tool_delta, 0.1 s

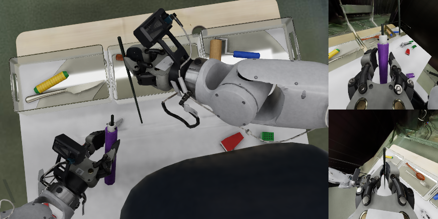R -70 752 218, -83 43 35, 53 45 72, 4. L -127 926 74, 55 29 78, 83 -24 -50, 29. Camera 1117, 0 99 16, 100 0 0

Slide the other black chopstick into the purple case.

R520502499503506505496 L496512511506502494471
